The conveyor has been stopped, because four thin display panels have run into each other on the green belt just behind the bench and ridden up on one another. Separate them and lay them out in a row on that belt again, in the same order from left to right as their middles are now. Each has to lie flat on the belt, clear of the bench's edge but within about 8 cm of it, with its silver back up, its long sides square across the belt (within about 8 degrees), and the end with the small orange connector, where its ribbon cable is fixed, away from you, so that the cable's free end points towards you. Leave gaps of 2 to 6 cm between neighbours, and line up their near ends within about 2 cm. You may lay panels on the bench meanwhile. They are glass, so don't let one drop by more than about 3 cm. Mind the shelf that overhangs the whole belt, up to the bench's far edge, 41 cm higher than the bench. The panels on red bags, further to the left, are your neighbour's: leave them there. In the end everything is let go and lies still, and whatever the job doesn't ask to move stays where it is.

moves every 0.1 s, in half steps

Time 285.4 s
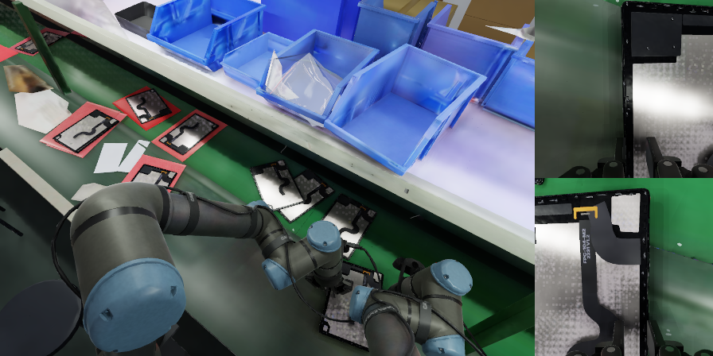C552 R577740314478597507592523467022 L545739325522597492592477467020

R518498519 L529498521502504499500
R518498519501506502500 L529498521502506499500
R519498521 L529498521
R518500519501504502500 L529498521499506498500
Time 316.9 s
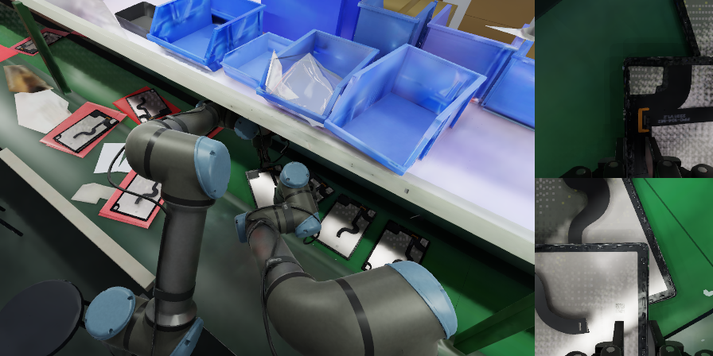C552 R508741395493597522527523406022 L492740447505598482528482406019

R483494475503502500500 L493498469
R481494477503504500500 L493496469500504500500
R481494477 L493496469
R484494477502504499500 L493498469500504500500
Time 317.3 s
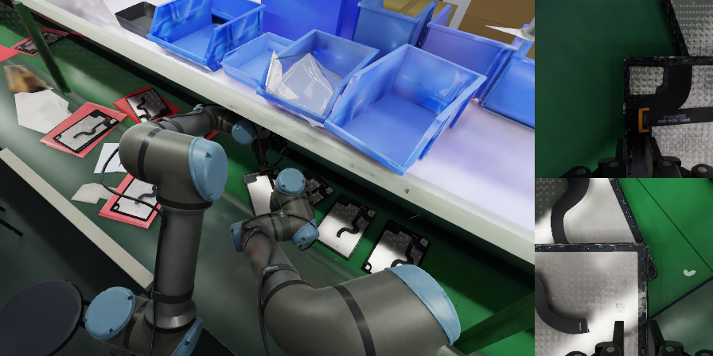C552 R505741390493597522525523406022 L490740442505598483526482405019

R487494482 L496498473
R487494482 L496498473500504500500
R486494480501502502500 L495498472
R483496475 L493498469498504501500
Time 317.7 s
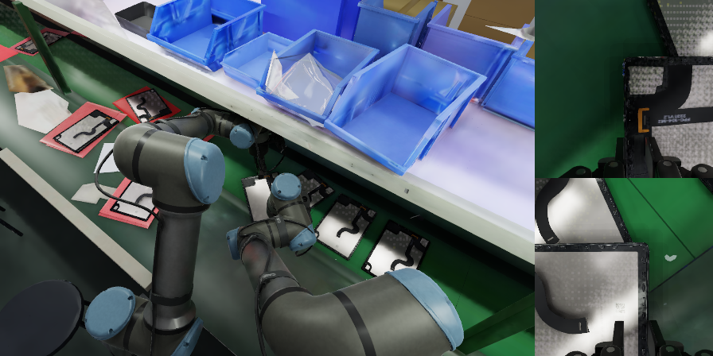C552 R503741385494597522524522405022 L489740438504598483524482405019

R481496477503504500500 L493498469
R481496477 L493498469499504498500
R483494475503504500500 L493498466499504498500
R484494477 L494498467
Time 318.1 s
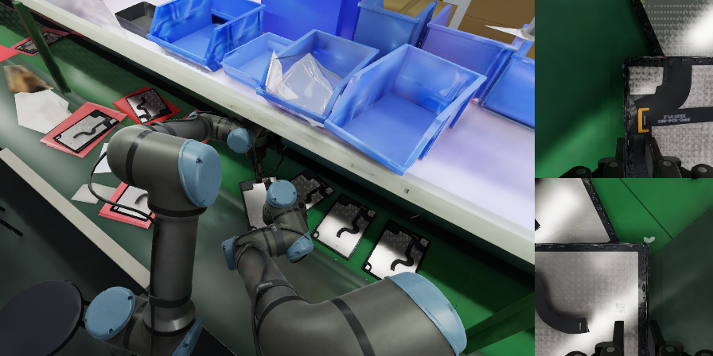C552 R500741380495597522522523405022 L487740433504598482522482404019

R486494483 L494498475
R487494485503504500500 L494498475500504500500
R485494482 L495498472
R484494477 L491498467
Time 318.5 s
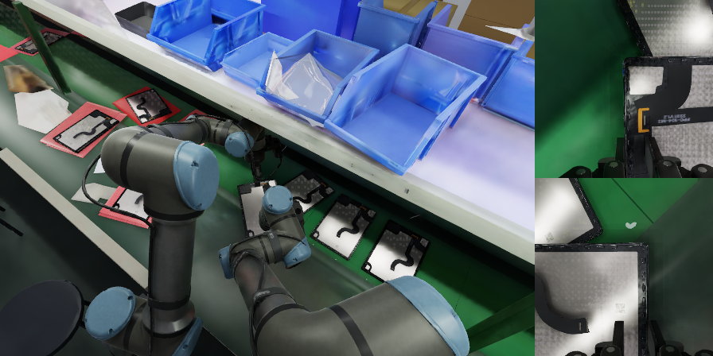C552 R497741375495597522520523405022 L486740429504598483520482404019

R485496476503502500500 L493498466500504500500
R484494477503504500500 L491498467
R483494475 L491500467
R484494477502504499500 L491500467497504500500
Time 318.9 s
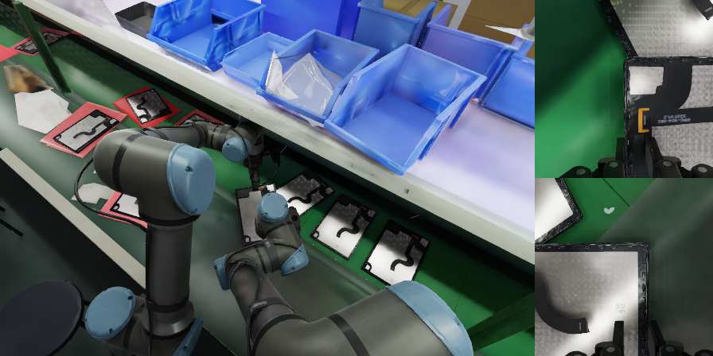C552 R495741371495597523518523404022 L484740424504598483519483403019

R488496484 L496500473
R487496485 L494498475
R486496480501502502500 L494498470
R483494475 L491498467500504500500
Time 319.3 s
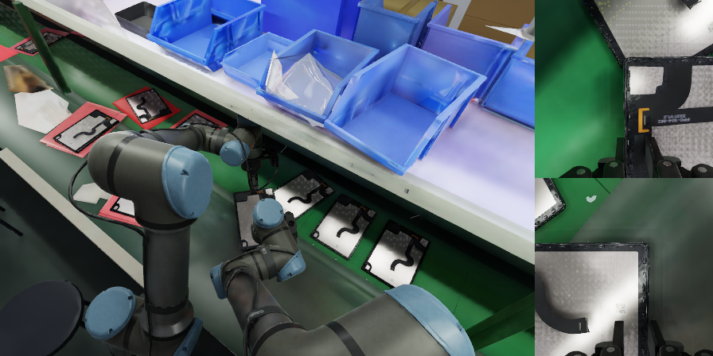C552 R492741365496597522517523404022 L483740419503598482517482403019

R484494477503504500500 L491500467
R482494478 L491500467
R484496477503504500500 L493498466498502501500
R484494477 L493498466497504500500
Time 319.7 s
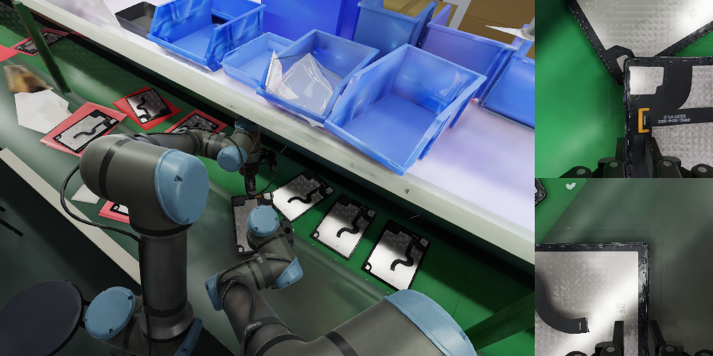C552 R490741360496597523515523404022 L481740414503598482515482403019

R487494482501504502500 L495500472
R486494483 L493500473
R486496483503504500500 L492500471500502500500
R484496477 L490500465
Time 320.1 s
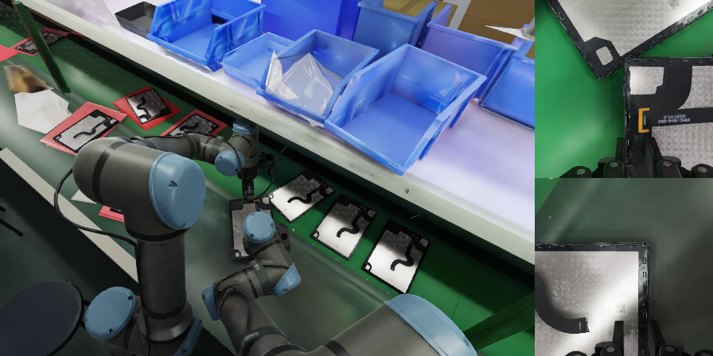C552 R487741356496597522513523403022 L479740410503598482513482403019

R484494477503504500500 L491498467500504500500
R484494477 L493498466
R484494477503504500500 L493500466497506500500
R484496477 L493500466
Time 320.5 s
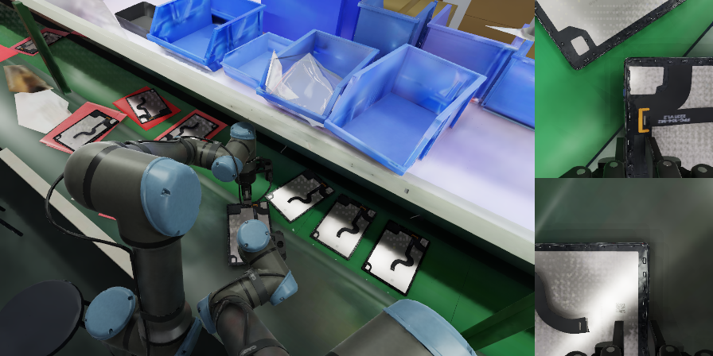C552 R484741350497597523511523403022 L478740405502598482511482402019

R488496484503504500500 L493500473
R490496485 L493500473500502500500
R490496485 L493500473
R486494483502504499500 L494500470
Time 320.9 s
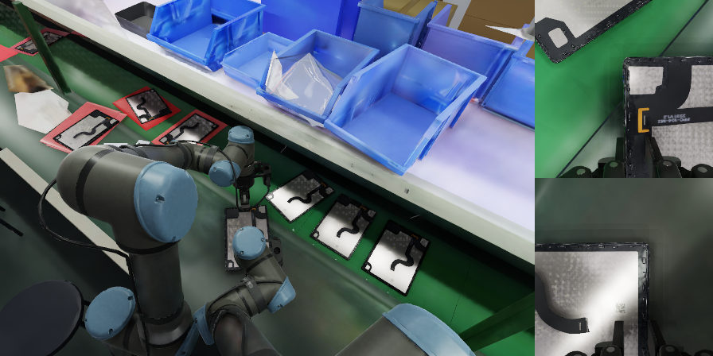C552 R482741346497597523510523403022 L476740401502598482510482402019

R487494485 L495500472498504501500
R488496486 L494500475
R492496489 L495500476
R491496491 L495500479
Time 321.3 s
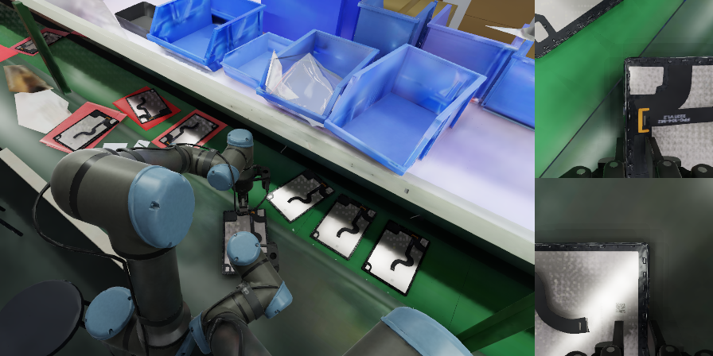C552 R480741343498597522508523403023 L475740397501598482508482402019

R493494493503502500500 L496500481
R493496493 L496500481499502498500
R494496495 L497500482
R495496496 L497500482
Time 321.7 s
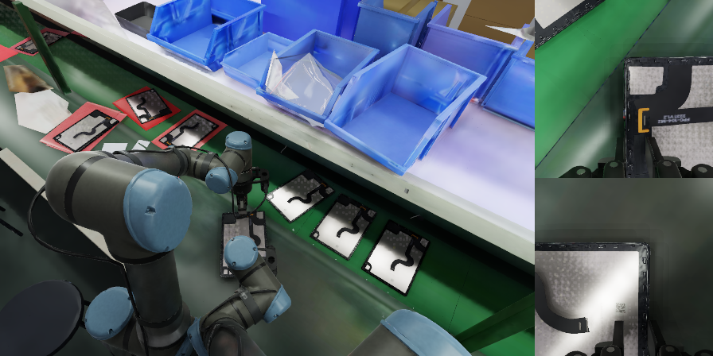C552 R479741340498597523508523403023 L475740395502598482507482402019

R494494499503502500500 L497500485
R494494499 L497500485
R496494501 L498502487
R497496500 L498502487498502501500
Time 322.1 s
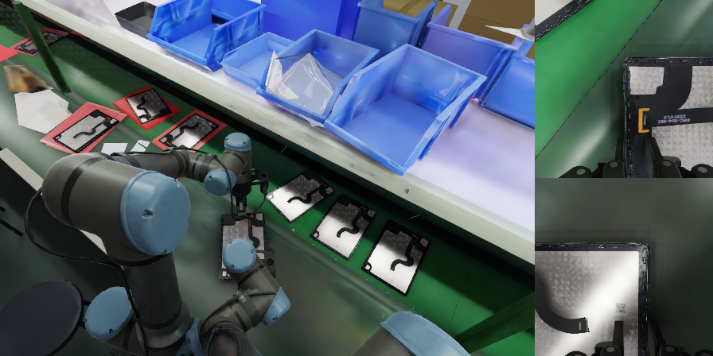C552 R478741339498597523507523403023 L474740394502598482507482402019

R497496502 L498502490
R498496504 L499502491
R499498506 L500504493
R500500507 L500506493
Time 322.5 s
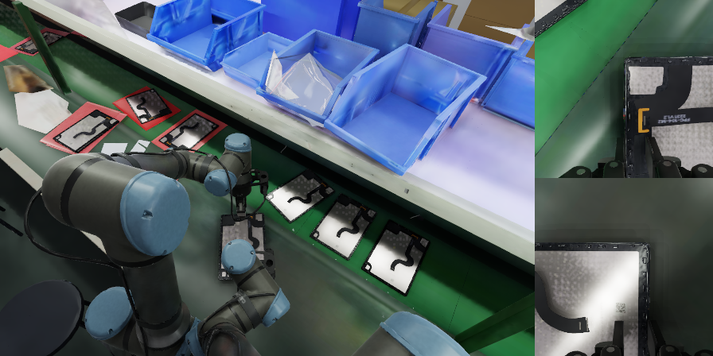C552 R478741338498597523507523403023 L474740393501598483506483402019

R500502507 L500508493
R501502504 L500508493
R501502504 L500508493
R501502504 L500506493
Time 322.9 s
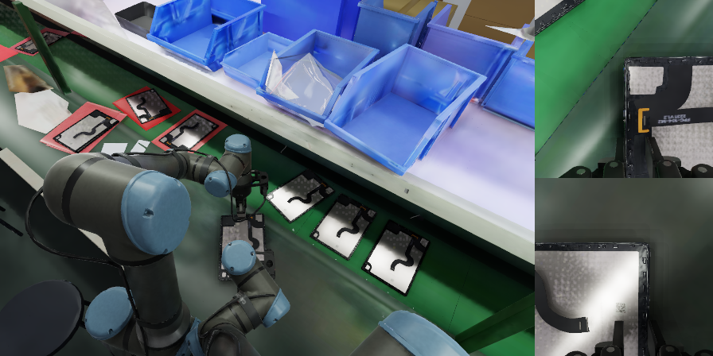C552 R478742338498597523507523403023 L474741393501598483506483402019

R500502507 L501506494
R500502507 L500508493
R500504507 L500510493
R500502507 L500506493
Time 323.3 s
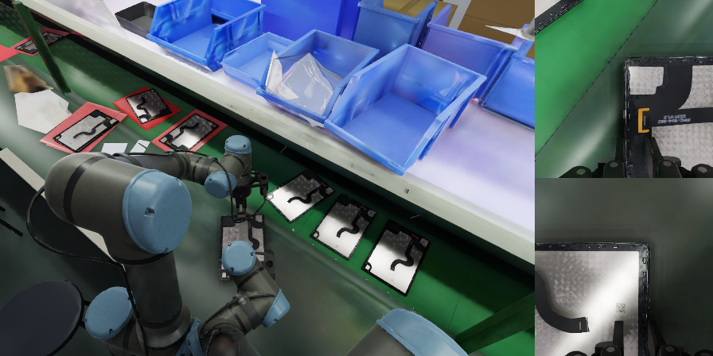C552 R478743338498597523507523403023 L474742393501598483506483402019

R500502507 L501506494
R500500507 L500506493
R500500507 L500506493
R502498506 L500504493
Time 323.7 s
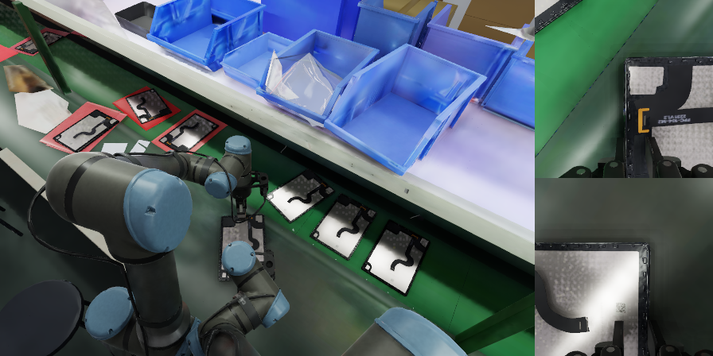C552 R478743338498597523507523403023 L474742393501598483506483402019

R502498506 L500502493
R502498506 L500502493
R500498507 L500502493
R500498507 L500502493
R500498507 L500502493
R500498507 L500502493
R500498507501502502514 L500502493497500500516
R500496507501502502514 L500502493497500500516
R499496506501502502513 L500502493497500500516
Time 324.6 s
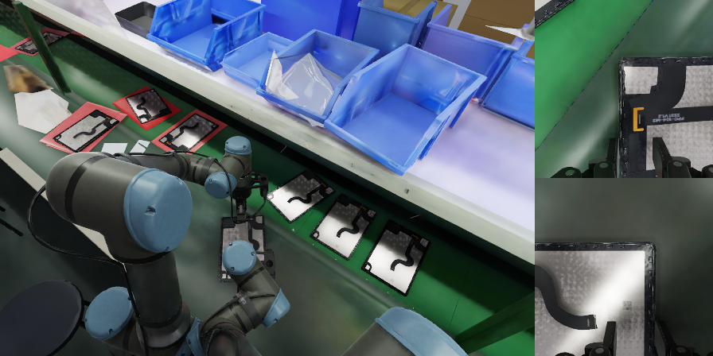C552 R478743339498597524506524403036 L474742392501598481506481402033

L500498500
R502486499 L500484503
R502472496 L500470503
R502474499 L502472506
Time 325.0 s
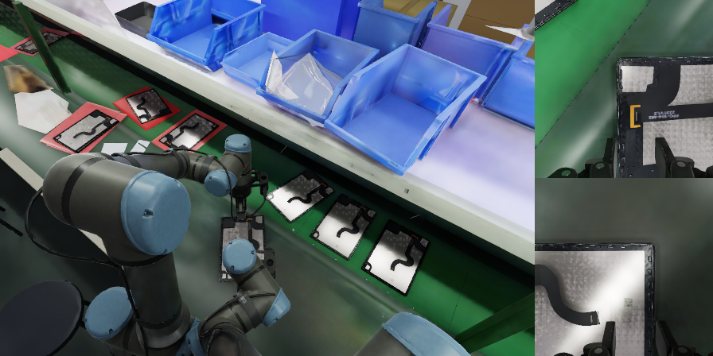C552 R478740339498597524506524403037 L474740392501598481506481402036

R500490500 L501486504
L501496504
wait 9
R512500504500488500500 L488502496500488500500
R522500507500476500500 L477506492500476500500
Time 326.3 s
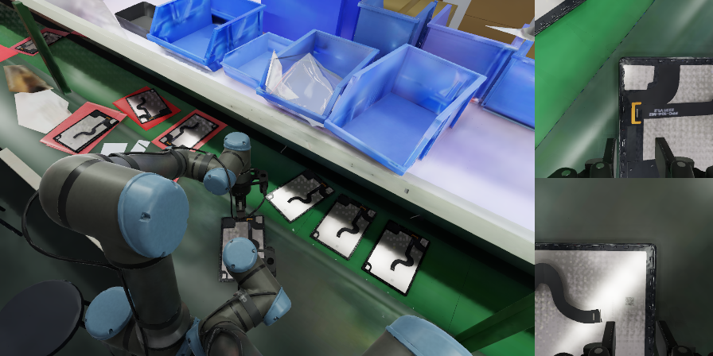C552 R479739339497597523510524403037 L473739392502598482510481402036

R527500510500470500500 L474508487500470500500
R525500512500470500500 L475504486500470500500
R526500513500468500500 L474502484499468498500
R522500514502472499500 L477500485497470500500
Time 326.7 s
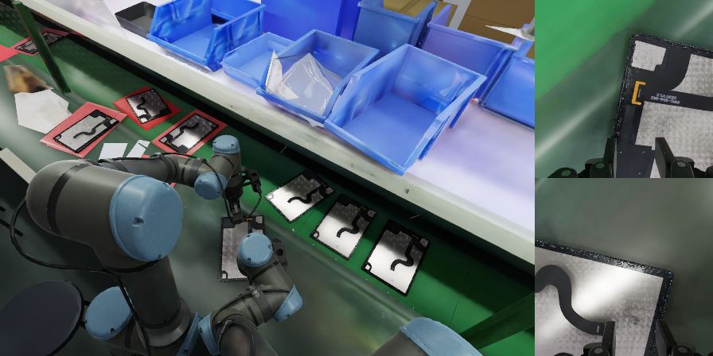C552 R484739341492597522529523407037 L468739390506598482529481406036

R522500514502470499500 L478502483497470500500
R523500518500468500500 L479502481498468501500
R522498517500470500500 L480502482500472500500
R520500518500472500500 L482500481499470498500
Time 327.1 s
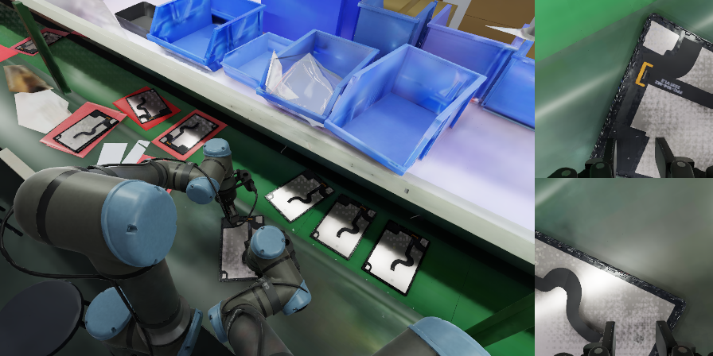C552 R487739344489597521546524414037 L465739387509598483546481413036

R518500519500468500500 L482500478499468498500
R518500519500472500500 L483502480499470498500
R515500518500470500500 L485502479500472500500
R517500520500468500500 L484502477499468498500
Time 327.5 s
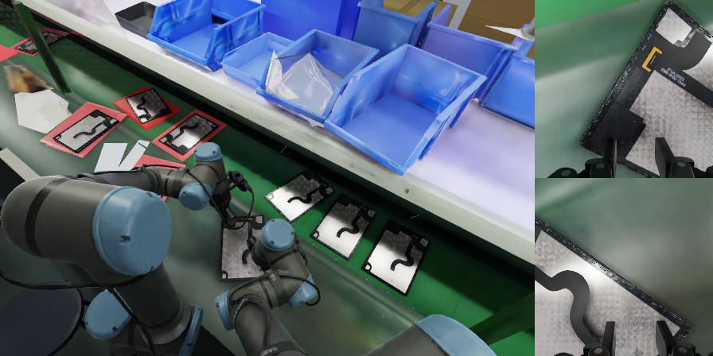C552 R490739348485597518561524424037 L462739383513598485562480424036

R514500520500470500500 L487500478497472500500
R511500519500472500500 L489502478497470500500
R511500522500468500500 L489502474499468498500
R509500520500472500500 L491502477500470500500
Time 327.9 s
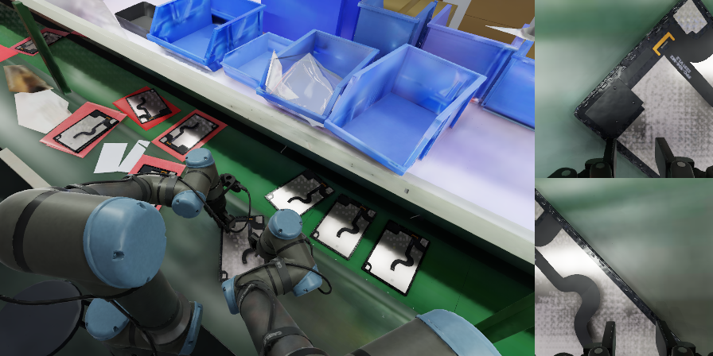C552 R492739351482597515573524436037 L460739380516598486574479436036

R509500520500470500500 L493500476499470498500
R509500523500468500500 L494502475499466498500
R508500521500472500500 L494502477499472498500
R504500519500472500500 L495502479500474500500
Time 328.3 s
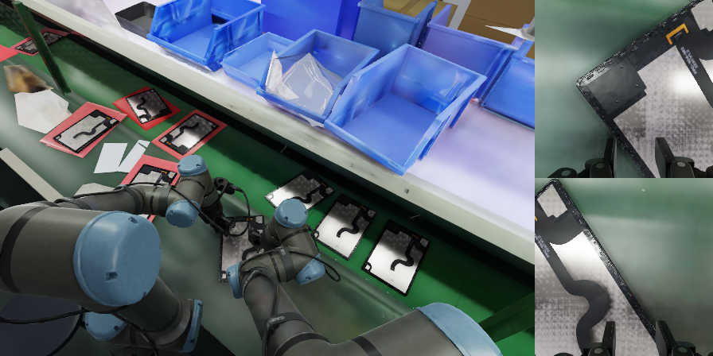C552 R494739356479597511585524453037 L458739375519598490585478453036

R504500519500470500500 L498500477500472500500
R505500521500472500500 L497500475499470498500
R503502518500474500500 L501500480499472498500
R500502517500474500500 L499502481499474498500
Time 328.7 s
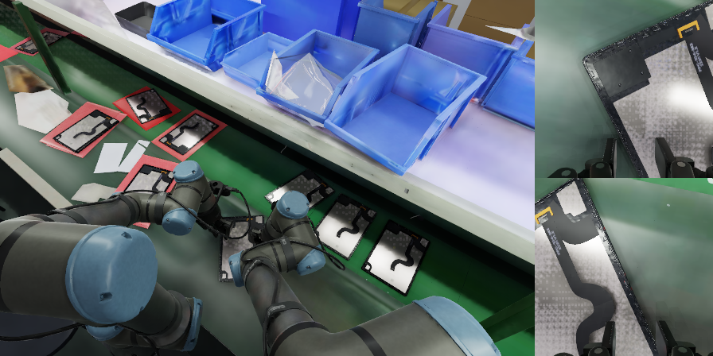C552 R494739359478597507592524469037 L458739372521597493592478469036

R499500520500472500500 L501502477499472498500
R501500512500482500500 L500502486499482498500
R500500510500484500500 L502502486500484500500
R498500511500482500500 L502502486500482500500
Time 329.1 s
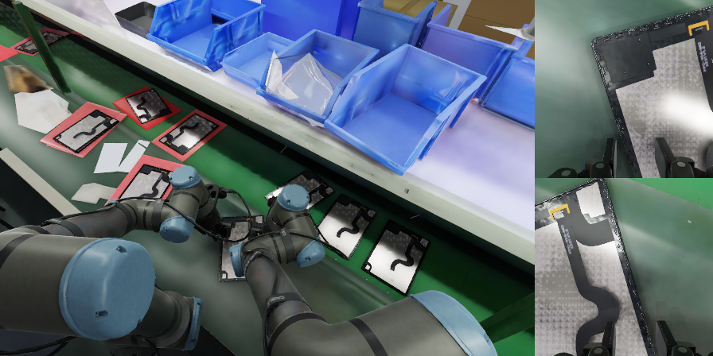C552 R494739361477597505595524479037 L458739370523597496595477479036

R498500514500478500500 L503502483500478500500
R499500513500480500500 L504502485499480498500
R499500508500486500500 L502502489499486498500
R499500508500488500500 L502502489497488500500
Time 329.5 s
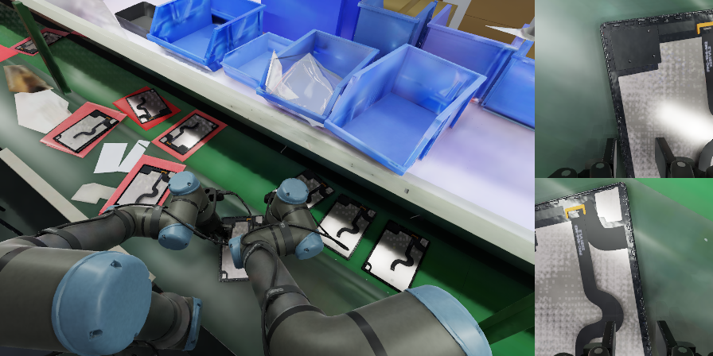C552 R494739364476597502597524491037 L459739367523597499597477491036

R497500507500488500500 L503502490500488500500
R499500508500486500500 L505502489500486500500
R499500508500488500500 L505502489500488500500
R499502508500488500500 L503500490497488500500
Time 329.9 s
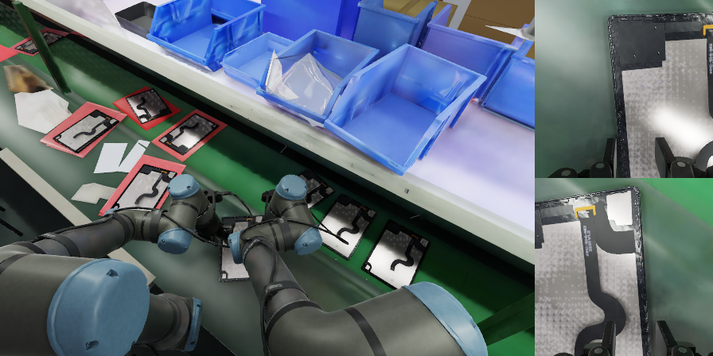C552 R493739365476597500597524500037 L459739366523597501597477500036

R499502506500490500500 L503502490500490500500
R499500506500490500500 L503502490500490500500
R500500503500492500500 L501502492500494500500
R500502503 L501502494
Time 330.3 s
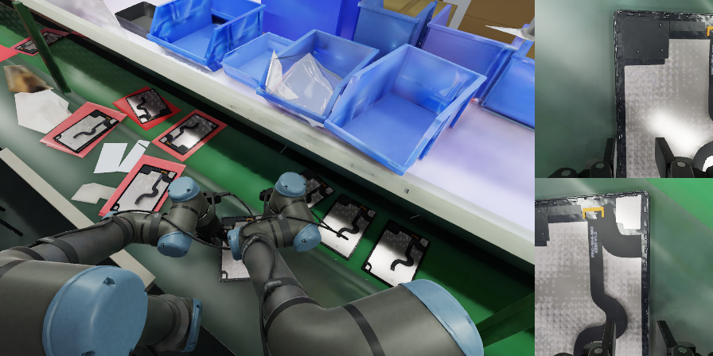C552 R493739366476597498597524506037 L460739365523597502597477505036

R500504500 L499504496
R500506500 L500506497
R500506500 L500506497
R500506500 L500506497
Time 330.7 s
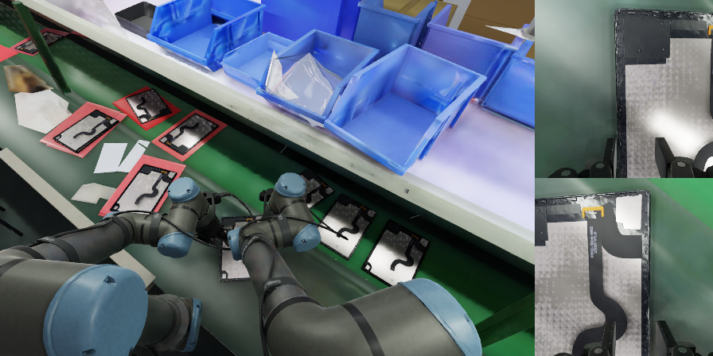C552 R493740366476597498597524506037 L460740365523597502597477505036

R500506500 L500506497
R500508500 L500506497
R502508499 L500506497
R502506499 L500504497
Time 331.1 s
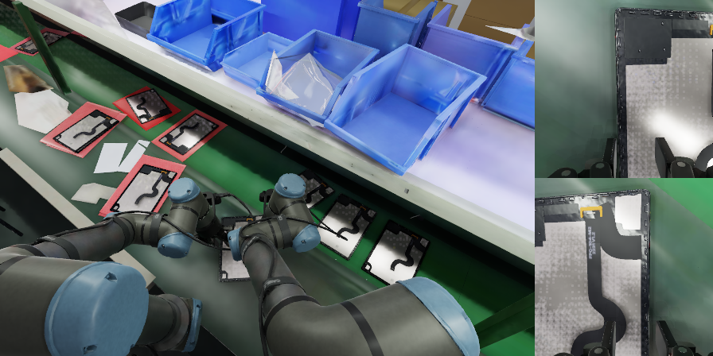C552 R493741366476597498597524506037 L460740365523597502597477505036

R502504499 L500504497
L500502497
L500502497
L500502497
L500502497
L500502497
L500502497
hold
R498500501
R495500503 L499500498
R493500505 L497500500
R495498503
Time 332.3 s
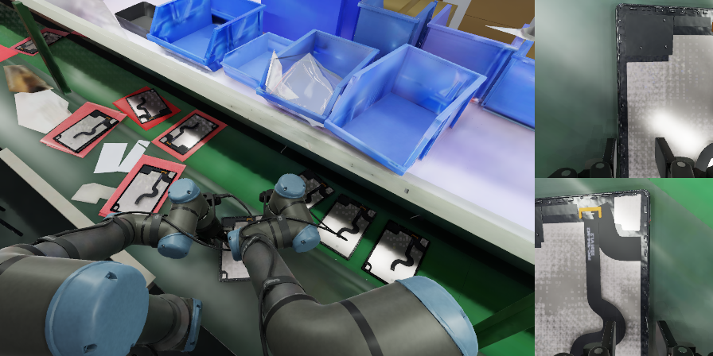C552 R493741367476597498597524506037 L460741364523597501597477505036

R497500502 L498500501
R498502501 L500502500
R498504501 L500504500
R498504501 L500504503
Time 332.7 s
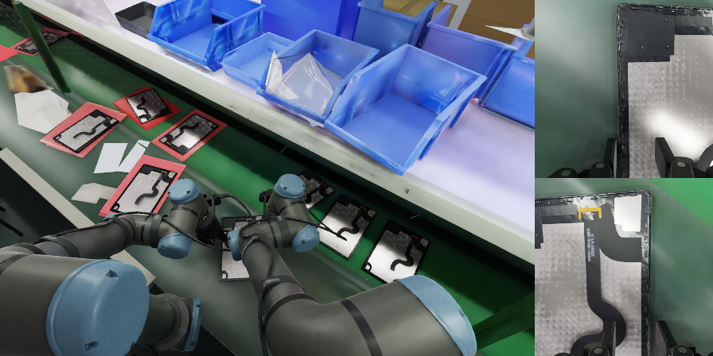C552 R492742367476597498597524506037 L459741364523597501597477505036

R498504501 L500504503
hold
R497504500 L501504502
R497504500 L500504500
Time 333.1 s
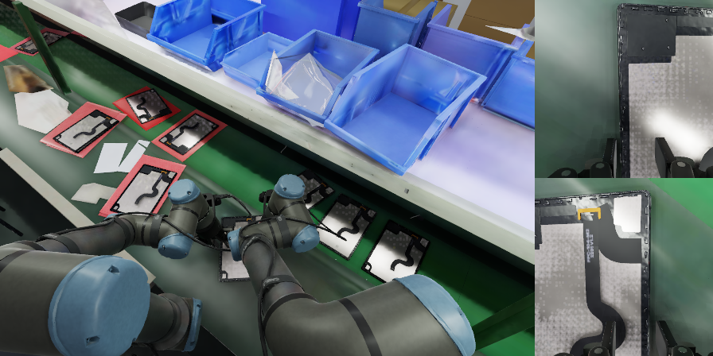C552 R492742367476597498597524506037 L460742364523597502597477506036

R499506498 L500504500
R499504498 L500504500
R500504500
R498502501 L500504500
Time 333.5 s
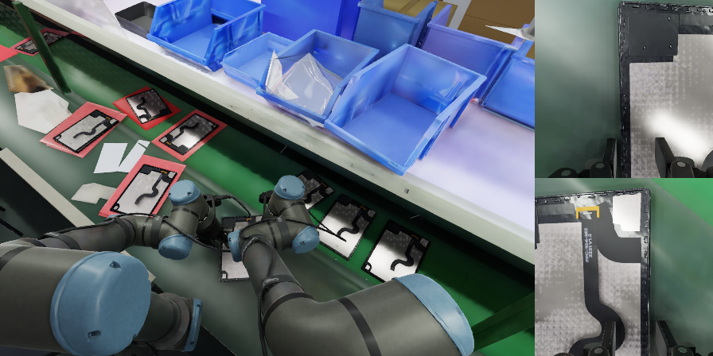C552 R492743367476597498597524506037 L460743364523597501597477506036

R498502501
R498502501 L498502501
hold
hold
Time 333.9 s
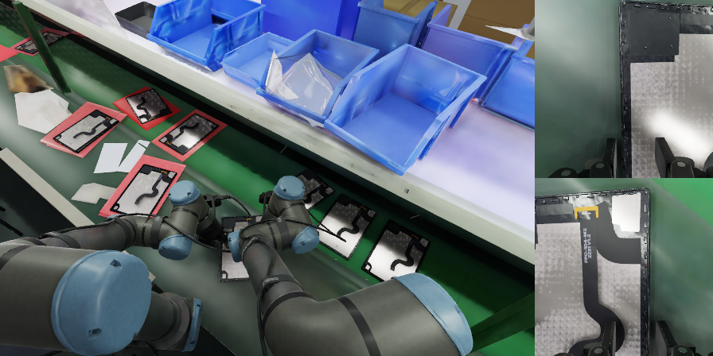C552 R492744367476597498597524506037 L459743364523597501597477505036

hold
hold
R500500500500500500484 L501500502500498500484
R500500500500500500484 L500500500500498500484
R500500500500500500486 L500500500500498500485
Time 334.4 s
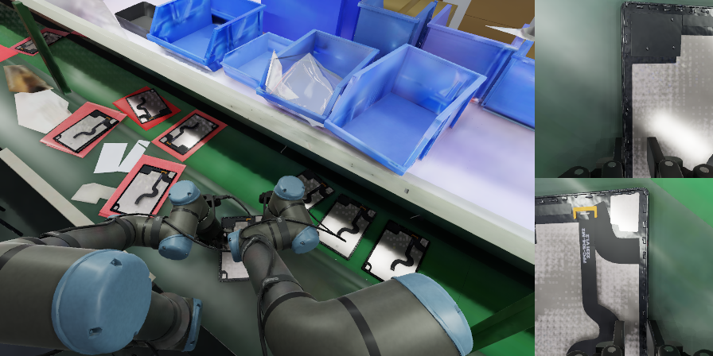C552 R492744367477597498597523506021 L459743364523597502597477506022

hold
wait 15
R494498499 L506498501
R492496499 L506498501
R494484499 L506484501
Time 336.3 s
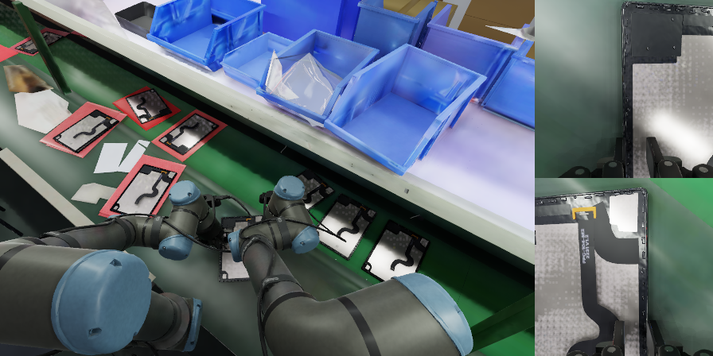C552 R492744367477597498597523506021 L459743364523597502597477507021

R494472499 L506472501
R493474500 L507474503
R493484500 L507488503
R493494500 L506496501
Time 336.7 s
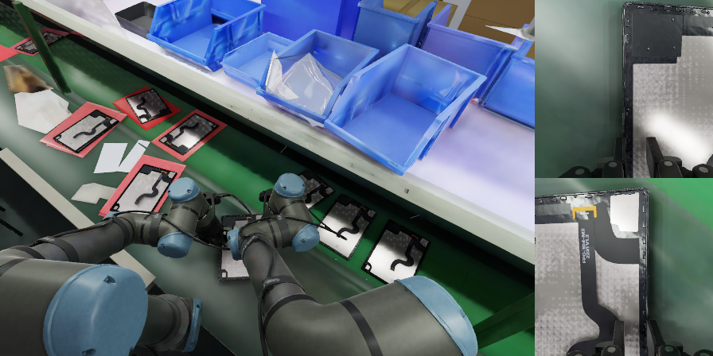C552 R493741367477597498597523505022 L459740364523597502597477507021

R493494500 L506496501
R493494500 L506496501
R493494500 L506498501
R493494500 L506498501
R493494500 L506498501
R494494509 L506496513500504497500
R495492518501504502500 L507496524500506497500
R497492527501506502500 L508496536500508497500
R498494526501508502500 L508496536502508499500
